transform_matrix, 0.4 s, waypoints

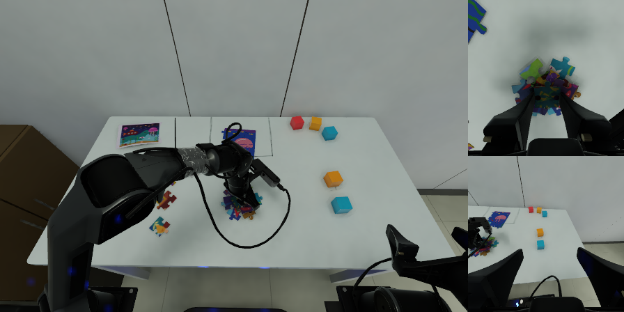R 106 -334 251, 84 -15 -51, -10 -99 13, 100. L 282 -15 24, -5 -5 -100, -81 -58 7, 44. Camera 9 0 617, 60 1 -80, 0 -100 -1
right matrix: 0.526 -0.099 0.844 0.106 0.062 -0.986 -0.154 -0.334 0.848 0.133 -0.513 0.251; gripper: 0.100
left matrix: 0.586 -0.809 -0.049 0.282 -0.810 -0.584 -0.049 -0.015 0.011 0.069 -0.998 0.024; gripper: 0.044

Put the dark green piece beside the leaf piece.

right matrix: 0.526 -0.100 0.845 0.106 0.062 -0.986 -0.155 -0.334 0.848 0.134 -0.512 0.251
left matrix: 0.475 -0.880 -0.030 0.190 -0.880 -0.474 -0.025 0.116 0.008 0.038 -0.999 0.042; gripper: 0.040
